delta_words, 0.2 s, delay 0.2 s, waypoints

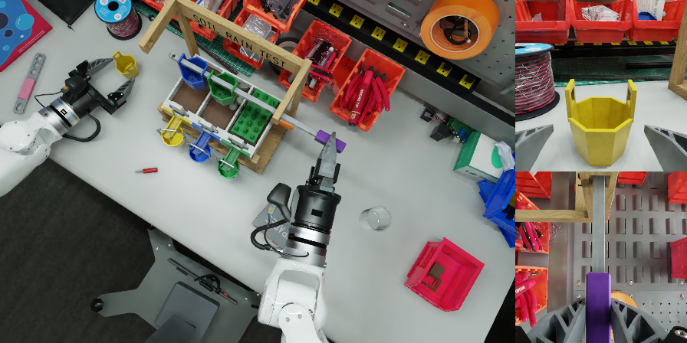R 136 631 163, 25 0 97, 0 -100 0, 18. L -351 891 421, 66 22 72, 73 0 -68, 74. Camera 921, 0 98 18, 100 0 0

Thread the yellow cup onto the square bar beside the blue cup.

R right 0 tipaway 0 close 18 L right 10 down 3 away 8 tipaway 0
